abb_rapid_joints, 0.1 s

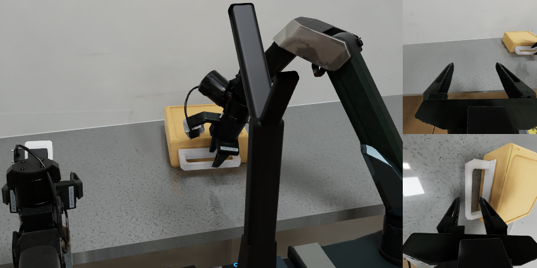R joints 42 119 -74 13 -8 -47, 345 -52 64, 37 22 -90, 93 -11 36, 42. L joints 0 2 0 0 -2 4, 130 327 183, 99 -3 -12, -3 -100 -6, 89. Camera -750 273 695, 86 -23 -45, -26 -97 0
T_ROB_R: MoveAbsJ [41.5,119.4,-73.6,12.7,-8.0,-47.5], vmax, fine, tool0;
T_ROB_R: g_MoveTo 41.6;
T_ROB_L: MoveAbsJ [0.3,1.5,-0.1,0.0,-2.1,3.7], vmax, fine, tool0;
T_ROB_L: g_MoveTo 89.2;

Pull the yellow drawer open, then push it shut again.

T_ROB_R: MoveAbsJ [40.7,123.2,-73.4,9.6,-7.4,-47.7], vmax, fine, tool0;
T_ROB_R: g_MoveTo 40.2;
